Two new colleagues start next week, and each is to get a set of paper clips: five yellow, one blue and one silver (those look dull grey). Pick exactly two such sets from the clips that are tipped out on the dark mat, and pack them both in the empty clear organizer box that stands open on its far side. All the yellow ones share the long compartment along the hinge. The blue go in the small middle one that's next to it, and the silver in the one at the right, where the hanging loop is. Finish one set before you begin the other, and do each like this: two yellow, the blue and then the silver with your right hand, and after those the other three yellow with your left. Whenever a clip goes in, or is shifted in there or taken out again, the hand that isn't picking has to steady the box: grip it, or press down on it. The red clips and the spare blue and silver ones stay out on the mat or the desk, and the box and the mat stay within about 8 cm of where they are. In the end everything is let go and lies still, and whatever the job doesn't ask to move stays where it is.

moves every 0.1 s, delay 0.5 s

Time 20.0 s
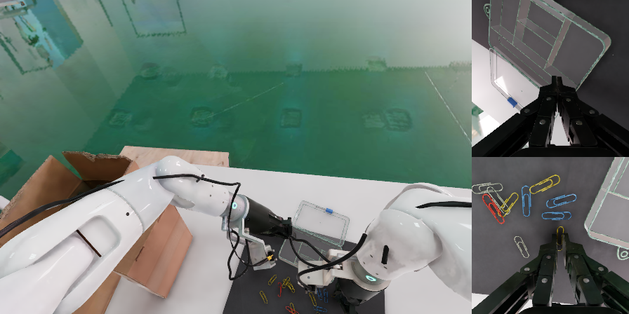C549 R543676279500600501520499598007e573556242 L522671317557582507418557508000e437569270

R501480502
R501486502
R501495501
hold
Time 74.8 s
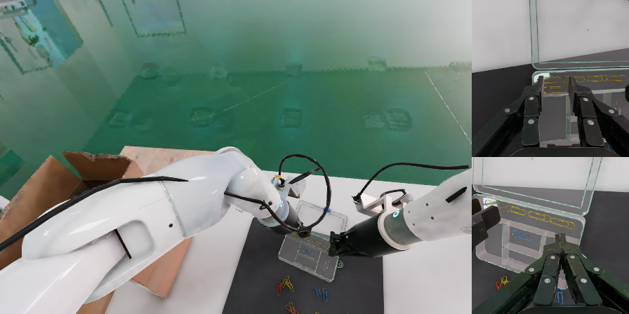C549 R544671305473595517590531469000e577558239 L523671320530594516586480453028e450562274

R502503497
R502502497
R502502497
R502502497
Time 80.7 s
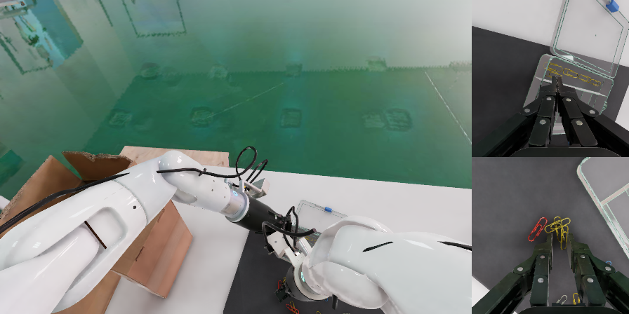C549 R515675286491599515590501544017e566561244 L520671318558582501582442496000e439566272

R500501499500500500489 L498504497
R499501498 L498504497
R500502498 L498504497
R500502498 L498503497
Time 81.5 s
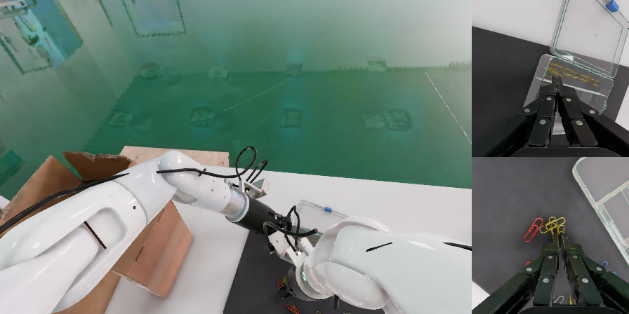C549 R516675287492598516590500544004e566561243 L520671318558582501582442496000e439566272

R500502498 L498504497
R499501498499500501514 L498504497
R499500498499500501507 L498503497
R500496498499501501513 L498503497
R502493499499501500507 L498504497
R502489500500500500506 L498504497
R501485502 L498504497
R502488502 L498504497
R503491503 L498504497
R502495502 L498504497
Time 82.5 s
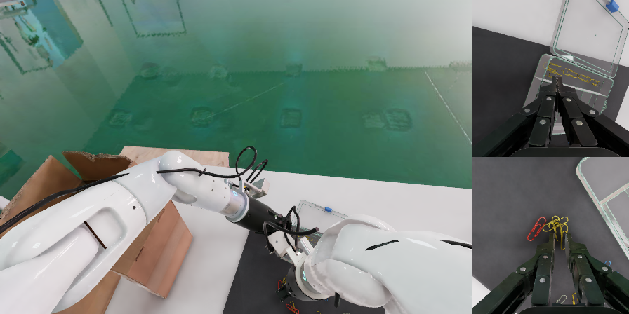C549 R516675286491599514590502544014e566561243 L520671318558582501582442496000e439566272

R502497502 L498503497
R502498501 L498503497
R502498501 L498504497
R501498501 L498504497
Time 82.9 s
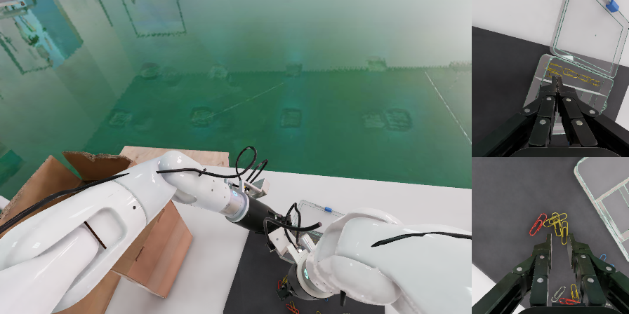C549 R516671286491599514589502545018e567559244 L520671318558582501582442496000e439566272

R501498502 L498504497
R501498501 L498504497
R501499501 L498504497
L498504497
L498504497
L498503497
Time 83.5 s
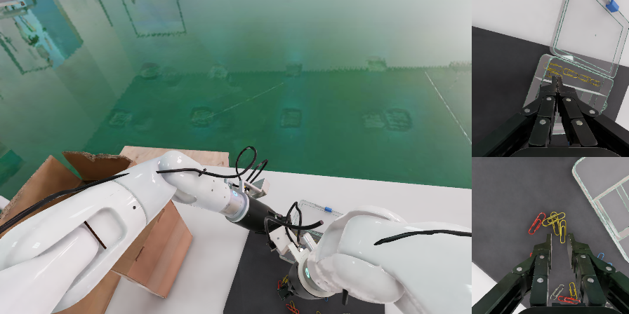C549 R516670286491599514590502545018e568558244 L520671318558582501582442496000e439566272

R499495496499495499500 L498503497
R498490492499490498500 L498504497
R497493485499481497500 L498504497
R496499477498472497500 L498504497
R497503476497472497500 L498504497
R497504479497474498500 L498504497
R497505485498482499500 L498504497
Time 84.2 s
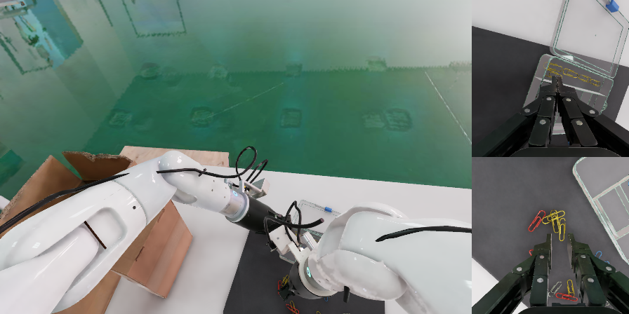C549 R516668285491599514587501548018e568557245 L520671318558582501582442496000e439566272

R497505490499489499500 L498503497
R498504495500495499500 L498503497
R498502497 L498504497
L498504497
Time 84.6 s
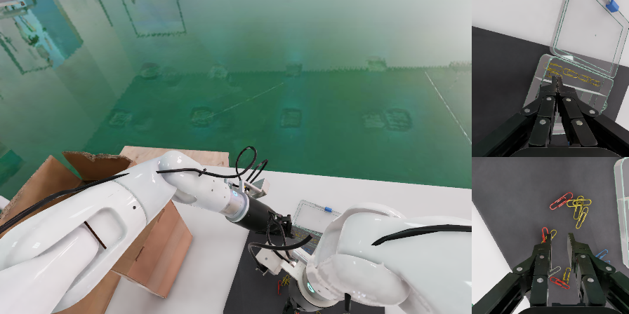C549 R515668277491599508564500577018e568554246 L520671318558582501582442496000e439566272

L498504497
L498504497
L498504497
L498504497
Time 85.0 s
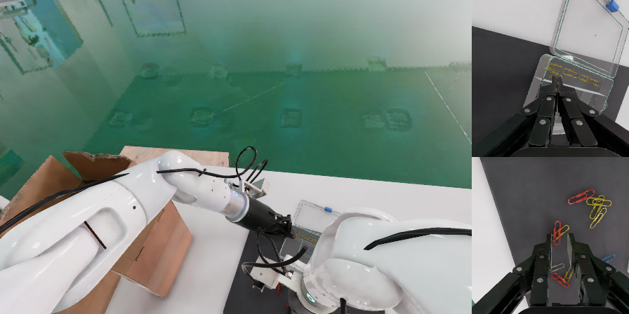C549 R514669274492600505553500585018e567554246 L520671318558582501582442496000e439566272

L498504497
R499506499 L498503497
R499511499 L498504497
R500514499 L498504497
R500514500 L498504497
R500510500 L498503497
R500506500 L498504497
R500503501500500501491 L498504497
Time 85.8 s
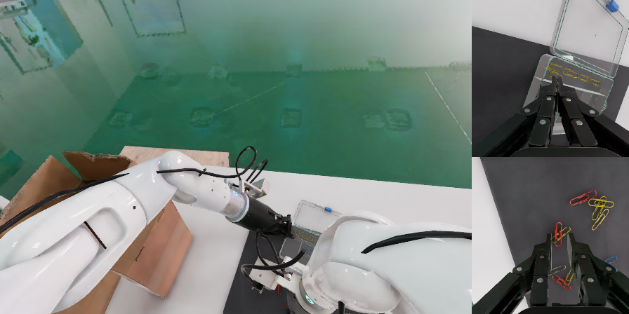C549 R514671273492600505552500585018e566555246 L520671318558582501582442496000e439566272

R500501501500500501491 L498504497
R501500501500500500485 L498504497
R501501499500500500490 L498504497
R501500500500500500495 L498504497
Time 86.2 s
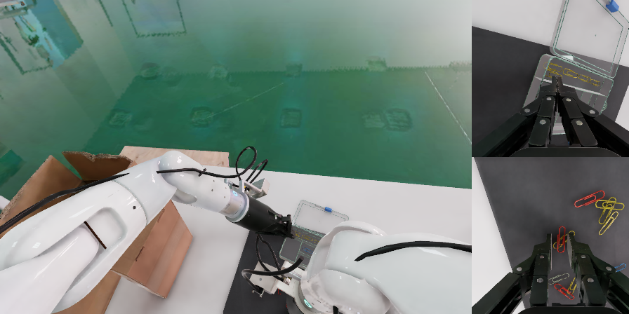C549 R514675273492600505552500585018e566558245 L520671318558582501582442496000e439566272

R501500500500500500495 L498503497
R501500500500500500495 L498504497
L498504497
L498504497
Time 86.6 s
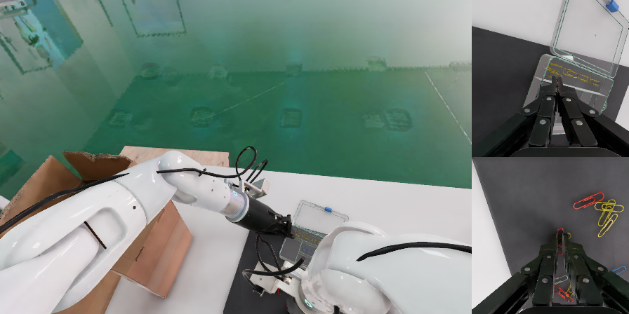C549 R514676273491599505552500586006e566558245 L520671318558582501582442496000e439566272

L498504497
L498504497
L498504497
R500499500 L498504497
R500497500 L498503497
R500492500 L498503497
R500487500 L498504497
R499483501 L498504497
R499481501 L498504497
R499488501 L498504497
R499496500 L498504497
L498504497
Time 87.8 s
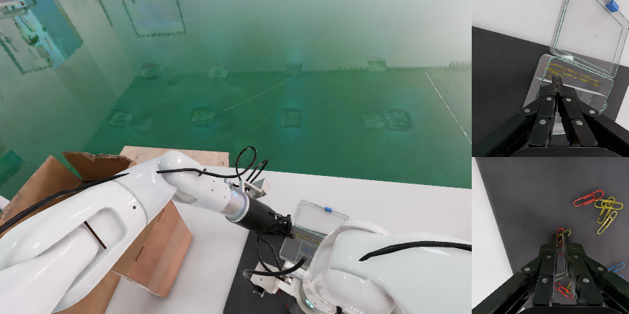C549 R514674273491599505552500586006e567557245 L520671318558582501582442496000e439566272

L498504497
L498503497
L498503497
L498504497
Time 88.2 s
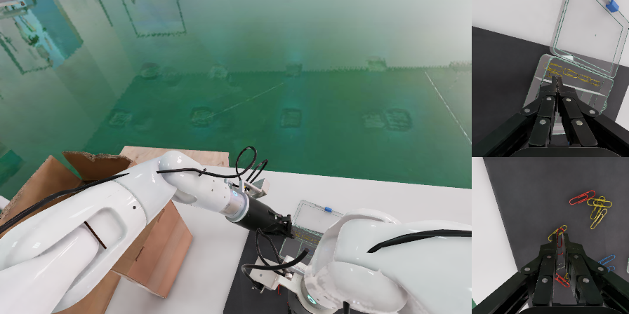C549 R514668273491599506552500586006e568554246 L520671318558582501582442496000e439566272

L498504497
R504502502 L498504497
R508505505 L498504497
R516509510 L498504497
R521512512 L498504497
R518509510 L498504497
R511506507 L498504497
R503507504 L498504497
R501510501 L498504497
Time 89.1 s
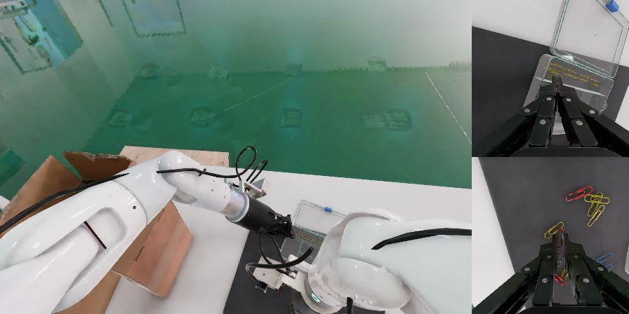C549 R517670274491599505551500586006e569554245 L520671318558582501582442496000e439566272

R500509500 L498503497
R500506501 L498503497
R500503502500500500514 L498504497
R499501501500500500507 L498504497
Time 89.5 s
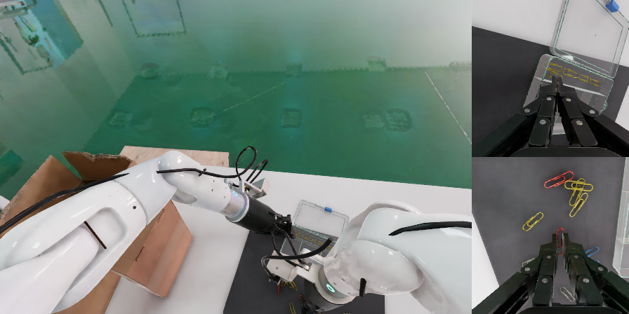C549 R523673278491599505551500586006e571556244 L520671318558582501582442496000e439566272

L498504497
L498504497
L498504497
L498504497
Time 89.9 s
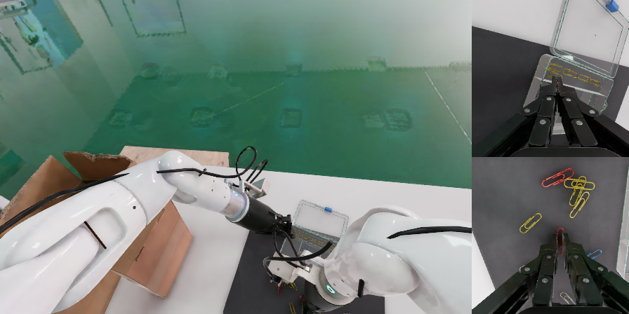C549 R523676278491599505552500585007e571557243 L520671318558582501582442496000e439566272

L498504497
L498504497
L498504497
L498503497
L498503497
L498504497
L498504497
L498504497
R500488500 L498504497
R500476500 L498504497
R500476501499507500505 L498504497
R498483499499513500505 L498504497
R492492494498524500500 L498504497
R486496494498533501500 L498504497
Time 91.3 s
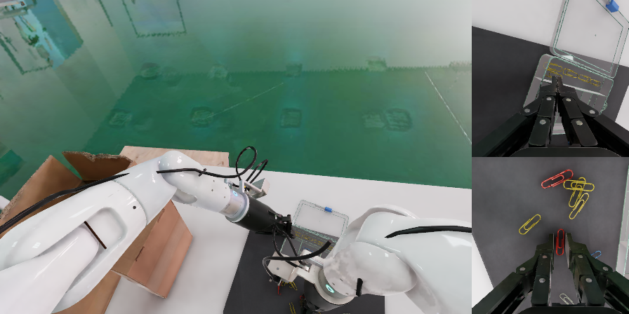C549 R522675278491599505552500586013e571557243 L520671318558582501582442496000e439566272

R486501493497533501500 L498503497
R487504493497531501500 L498503497
R491505495499521500500 L498504497
R494504497500512500500 L498504497
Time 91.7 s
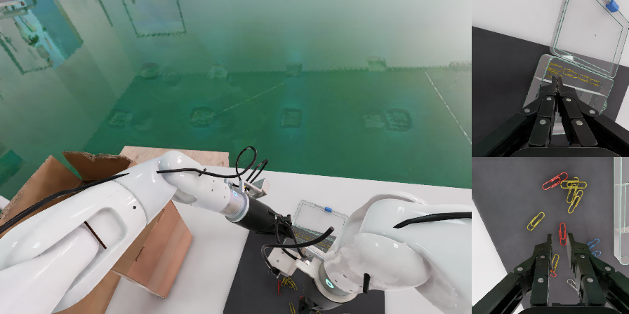C549 R521668277491600505565502576017e571553245 L520671318558582501582442496000e439566272

R498502499500506500500 L498504497
L498504497
L498504497
L498504497
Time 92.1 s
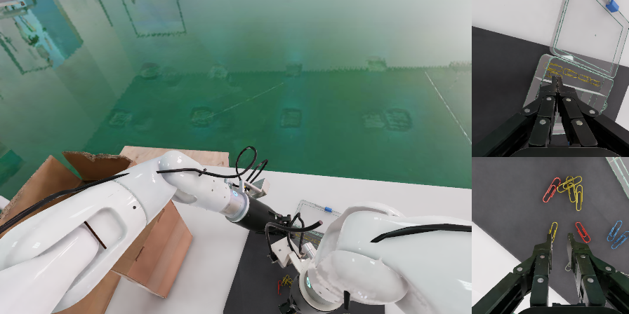C549 R516668275492600505592505539017e567556245 L520671318558582501582442496000e439566272

L498504497
L498504497
L498504497
L498503497
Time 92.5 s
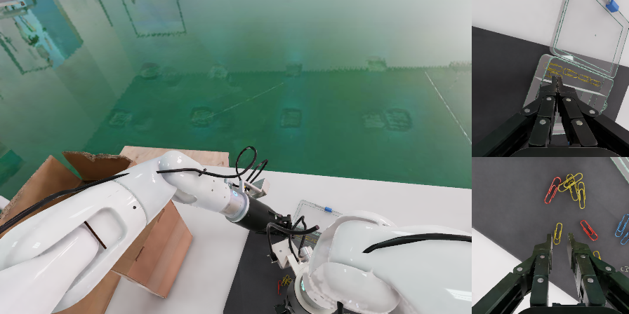C549 R515669274493600506595505532017e566558245 L520671318558582501582442496000e439566272

R502500498500494500524 L498503497
R504500497500488499524 L498504497
R508500495500478497516 L498504497
R510500494500469496500 L498504497
R511500492499466497500 L498504497
R511500492499466497500 L498504497
R512500493499467497500 L498504497
R512500492499466497500 L498504497
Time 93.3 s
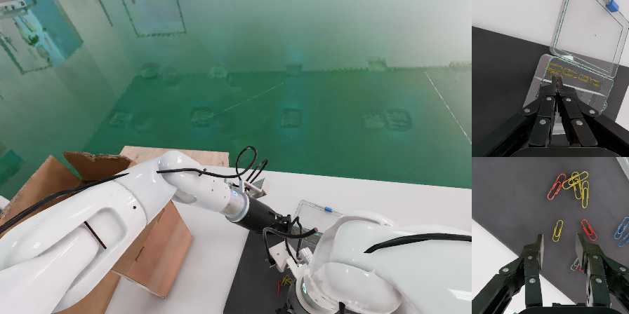C549 R516669273493600505589504545038e567557245 L520671318558582501582442496000e439566272

R510500493499469498500 L498504497
R509500493499471498500 L498504497
R507500495499480499500 L498504497
R505500497499488499500 L498504497
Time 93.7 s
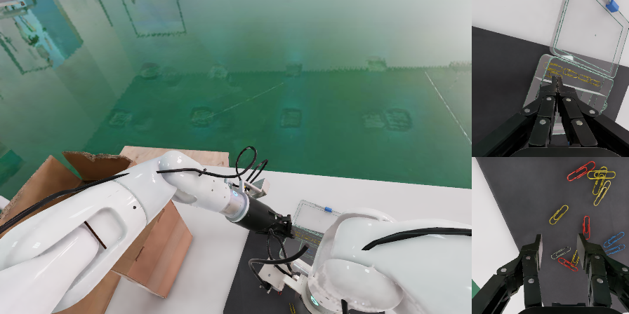C549 R520669269496600501556501583040e567554246 L520671318558582501582442496000e439566272

R503500499499495500500 L498503497
R502500500 L498504497
L498504497
R501500502 L498504497
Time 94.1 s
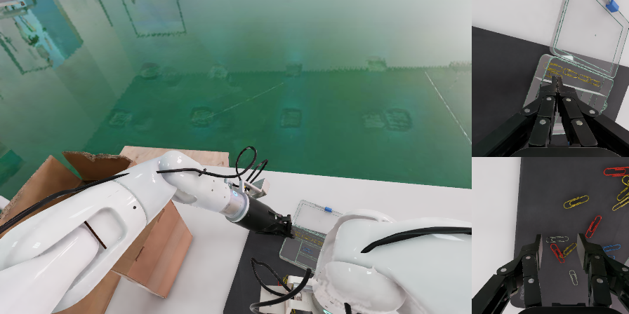C549 R523669266500600499515501599040e567552247 L520671318558582501582442496000e439566272

R501500502 L498504497
L498504497
L498504497
L498504497
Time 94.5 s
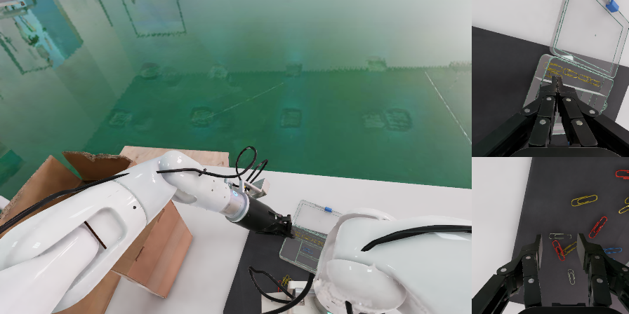C549 R524669265500600498508502600040e567551247 L520671318558582501582442496000e439566272

R501507500501500500500 L498503497
R502514499502499500500 L498503497
R502517497 L498504497
R500516499 L498504497
R500511500 L498504497
R499507499 L498504497
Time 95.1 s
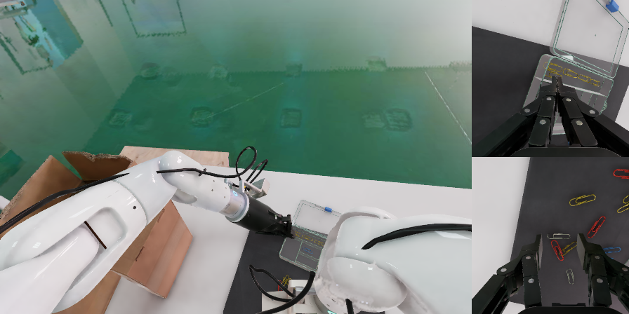C549 R524670266500600498508502600040e567551247 L520671318558582501582442496000e439566272

R499503500501500500491 L498504497
R499502500501500500491e499508497 L498504497
R499502499500499500462e499508497 L498504497
R500502497499500500467 L498503497
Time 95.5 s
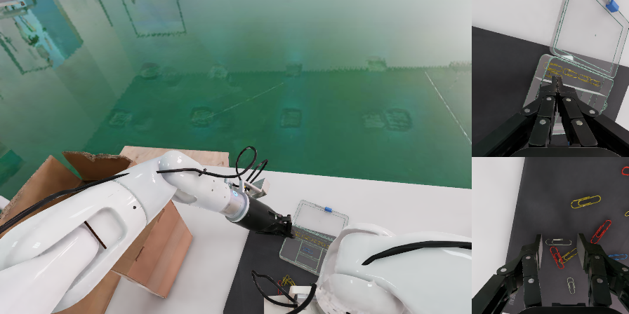C549 R525675266500600499508501600040e568555246 L520671318558582501582442496000e439566272

R500502495499500500473 L498504497
R500502496499500499473 L498504497
R500502496499500499473 L498504497
R500502495 L498504497
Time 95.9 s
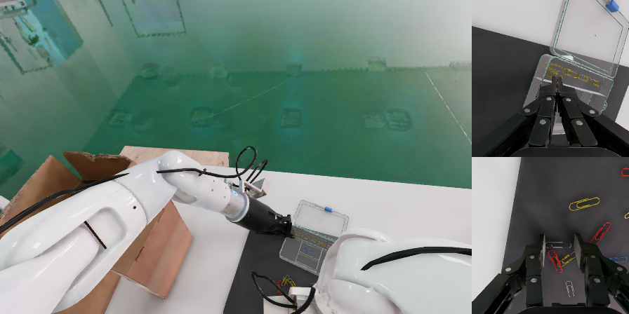C549 R525676266500600501507499600031e568556245 L520671318558582501582442496000e439566272

R500502495 L498504497
R500502496 L498504496
R500502496 L498504497
R500502496 L498504497
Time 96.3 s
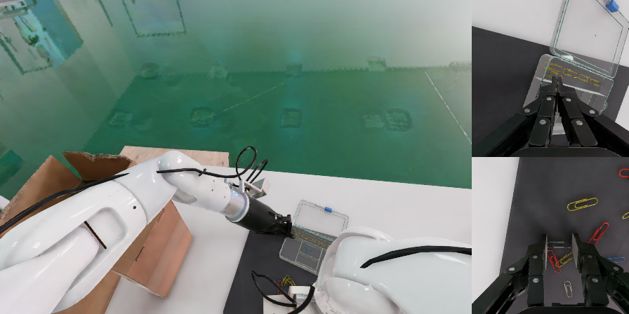C549 R525676267500600501507499600028e567557245 L520671318558582501582442496000e439566272

R500499496 L498504497
R500496496 L498504497
R500491496 L498503497
R500486501 L498503497
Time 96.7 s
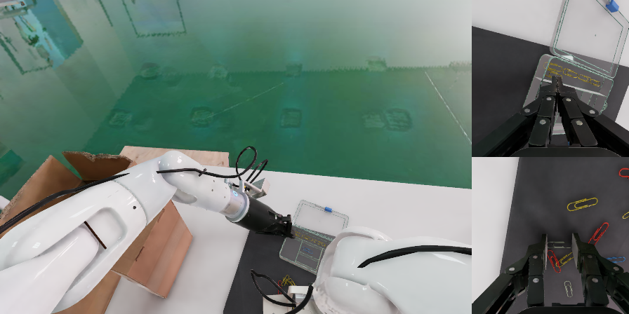C549 R525676267500600501508499600028e567557245 L520671318558582501582442496000e439566272

R500483502499500501490 L498504497
R500481502 L498504497
R501488502 L498504497
R500495501 L498504497
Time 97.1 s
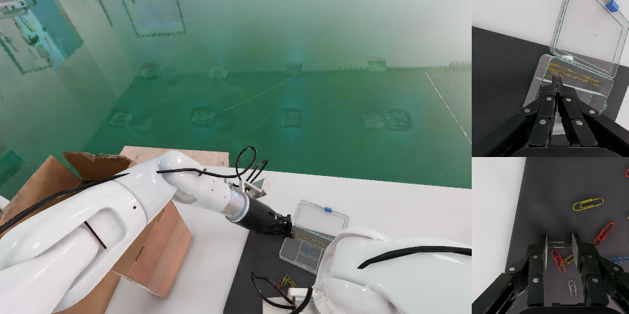C549 R525676265501600500507500600028e567556245 L520671318558582501582442496000e439566272

L498504497
L498504497
L498504497
L498504497
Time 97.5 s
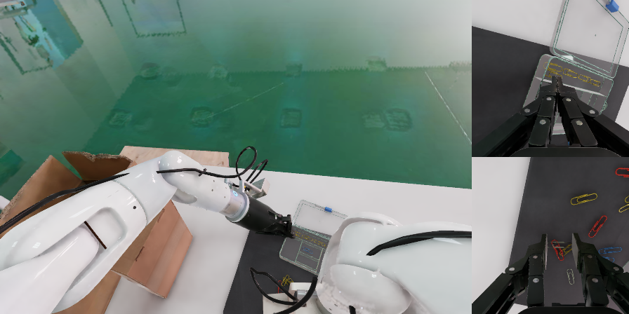C549 R525670265500600499507501600028e568553246 L520671318558582501582442496000e439566272

L498504497
L498503497
L498503497
R504498508500494500490 L498504497
R507497515501488500490 L498504497
R513497532504479501490 L498504497
R518500542506471502490 L498504497
R524501548507469501490 L498504497
R523501547506468500490 L498504497
R522500548507468499490 L498504497
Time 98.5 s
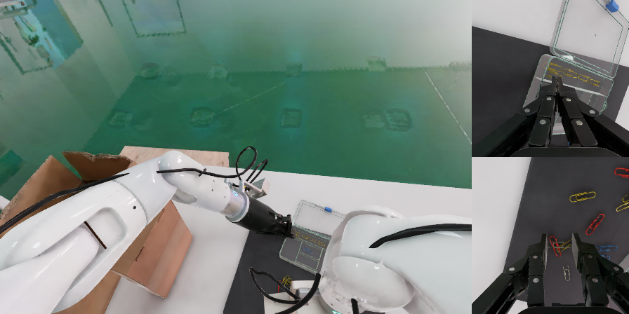C549 R526668267500600499500501600028e569551246 L520671318558582501582442496000e439566272

R522500548507469499490 L498504497
R520502544507471498490 L498503497
R518502543507473498490 L498504497
R509503530505481499490 L498504497
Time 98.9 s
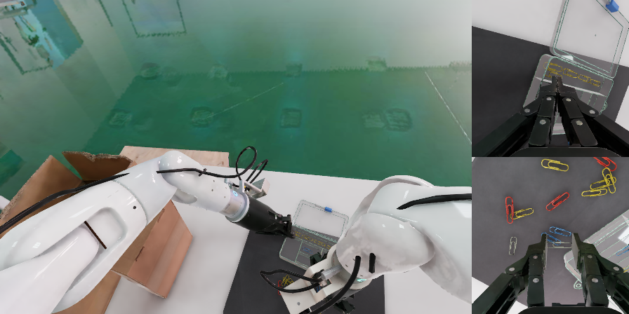C549 R534668283497600506457494590028e572549246 L520671318558582501582442496000e439566272

R506503518503490500490 L498504497
R500509507501495500490 L498504497
R499514503 L498504497
R497514499 L498504497
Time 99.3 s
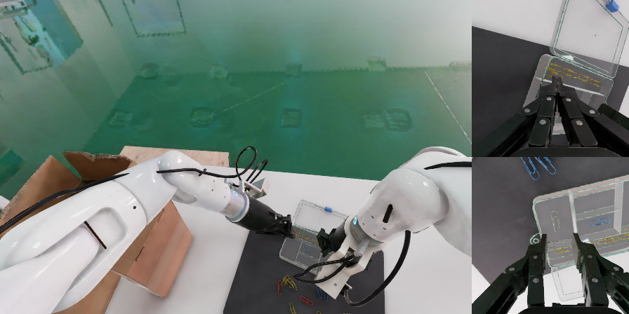C549 R544668302496599514421488560028e571548246 L520671318558582501582442496000e439566272

R499510500 L498504496
R500505501500500500514 L498504497
R499503501500500500506 L498504497
R498501501 L498504497
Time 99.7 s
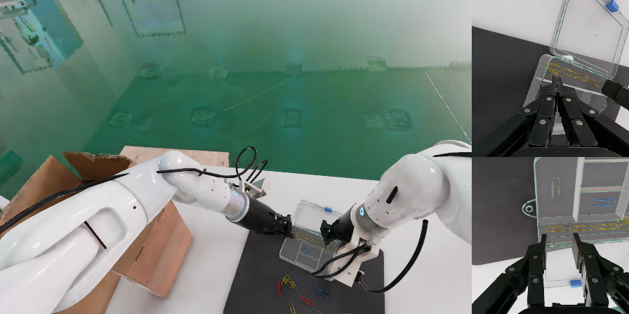C549 R547671309495598517413487547028e569550247 L520671318558582501582442496000e439566272

L498504497
L498504497
L498504497
L498504497
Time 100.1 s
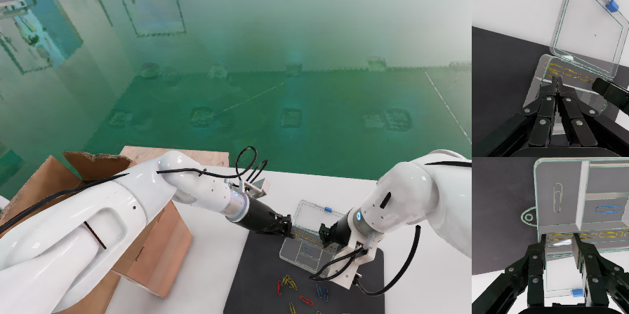C549 R547674309495598517413487547032e567552247 L520671318558582501582442496000e439566272

L498503497
L498503497
L498504496
R500491500 L498504496
R500482500 L498504497
R501482497499505501484 L498504497
R500487492498511501484 L498504497
R495494482496522503489 L498504497
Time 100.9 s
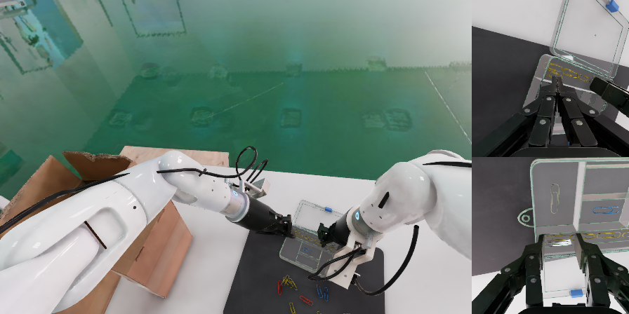C549 R546674309494598517413487547034e567552247 L520671318558582501582442496000e439566272

R492497478496530503500 L498504497
R494500474495533503500 L498504497
R493499474495532503500 L498503497
R494499474495533502500 L498504497
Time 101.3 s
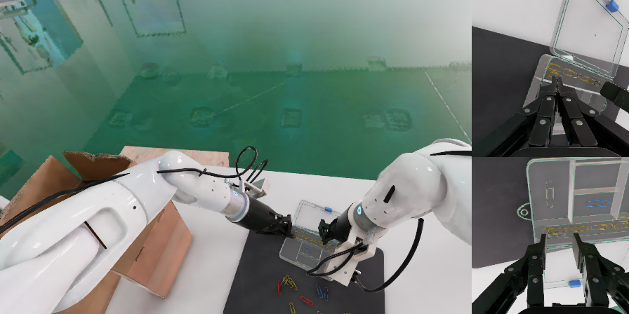C549 R546669308495598516416487553026e569549247 L520671318558582501582442496000e439566272

R492499474496533502500 L498504496
R492500474496533501500 L498504497
R493501473495533501500 L498504497
R492500474496533501500e500510497 L498504497
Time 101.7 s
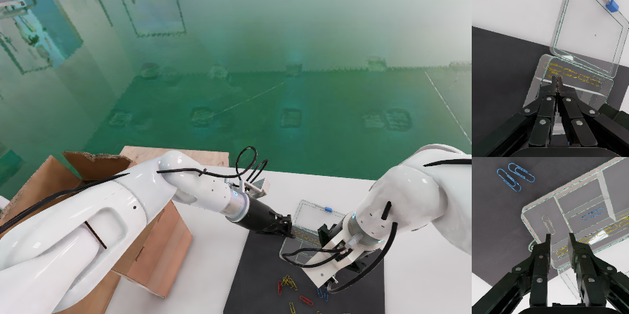C549 R541668299495599512448487585019e571548246 L520671318558582501582442496000e439566272

R490499474496533501500e500510496 L498504497
R491501474496533501500 L498504497
R492503475497533500500 L498503497
R491504476497531499500 L498503497
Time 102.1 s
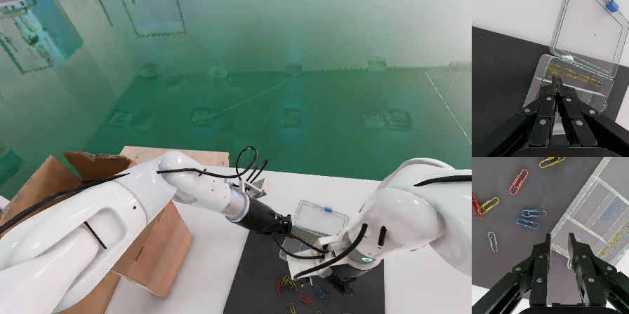C549 R538667289498600508497492600019e572549246 L520671318558582501582442496000e439566272

R492503477497528499500 L498504496
R493502484498520500500 L498504497
R497502490499512500500e500497502 L498504497
R499501496499505500500e500494503 L498504497
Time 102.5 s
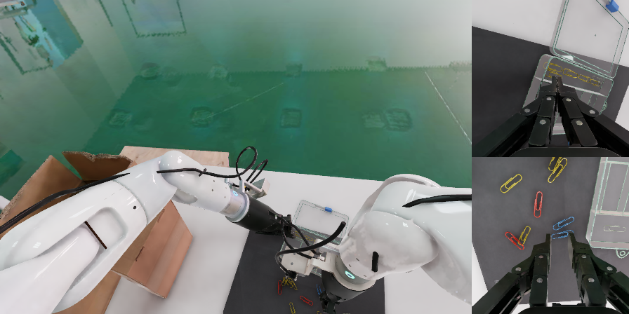C549 R533668279499600503547497588019e572552245 L520671318558582501582442496000e439566272

L498504497
L498504497
L498504497
L498504497
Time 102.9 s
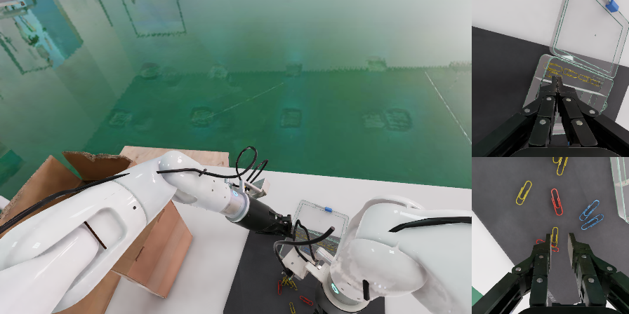C549 R530669271500600500575500566019e571555244 L520671318558582501582442496000e439566272

L498503497
L498503497
L498504496
R503495510502498501481 L498504496
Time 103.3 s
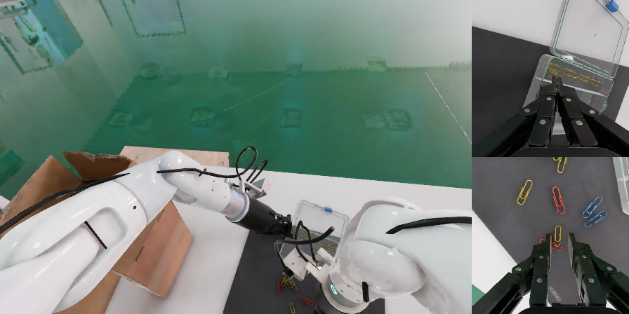C549 R530670271500600499577500564019e571553245 L520671318558582501582442496000e439566272

R507491519503495502481 L498504497
R516493537505491503490 L498504497
R520498550506488505500 L498504497
R523500558508489505500 L498504497
R522500557508489505500 L498504497
R521501553507489504500 L498504497
R519503550507491504500 L498504497
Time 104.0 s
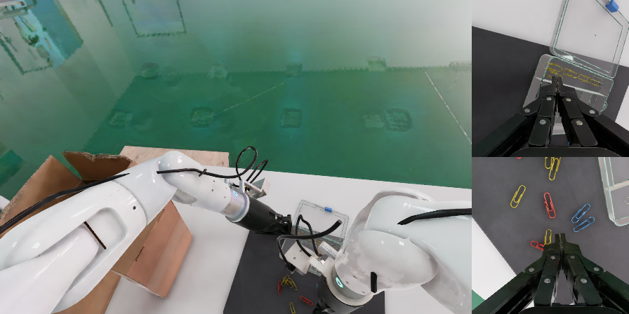C549 R532668276498600502572500570000e572552244 L520671318558582501582442496000e439566272

R510503535505494503500 L498503497
R506504521503497502500 L498503497
R499503508 L498504496
R499501502 L498504496
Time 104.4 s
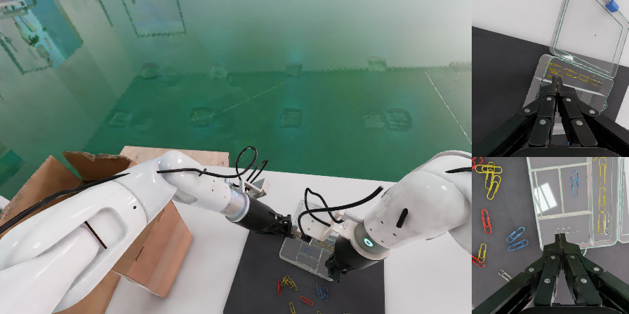C549 R542668298491599511556496583000e574551244 L520671318558582501582442496000e439566272

R498501499 L498504497
L498504497
L498504497
L498504497
